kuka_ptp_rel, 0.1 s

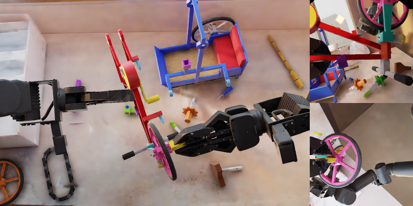R joints -54 -50 90 -81 -19 -62 32, 305 -7 230, -27 95 -13, 71 29 65, 9. L joints -39 47 -48 -74 -86 -53 43, 437 103 158, 13 -98 -17, 25 20 -95, 12. Camera 159 0 909, 32 6 -94, 2 -100 -6

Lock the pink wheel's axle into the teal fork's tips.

R: PTP_REL {A1 2.63, A2 0.70, A3 -5.00, A4 1.22, A5 9.23, A6 -2.20, A7 -6.89}
R: GRIP(0.0)
L: GRIP(0.0)
